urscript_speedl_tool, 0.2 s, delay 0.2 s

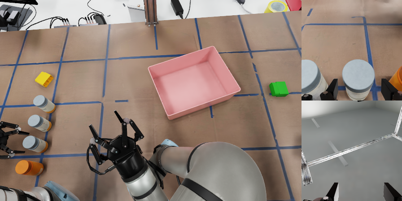R -154 476 166, -46 -50 74, -85 -1 -53, 68. L -537 733 163, 72 69 2, 3 0 -100, 67. Camera 820, -6 91 41, 100 6 0

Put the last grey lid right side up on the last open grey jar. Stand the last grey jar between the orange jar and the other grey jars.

speedl(in_tool([0.000, 0.000, 0.000, 0.00, 0.00, 0.00]), a=5) # right
rq_move(59) # right
speedl(in_tool([0.026, 0.000, -0.072, 0.00, 0.00, 0.00]), a=5) # left
rq_move(60) # left
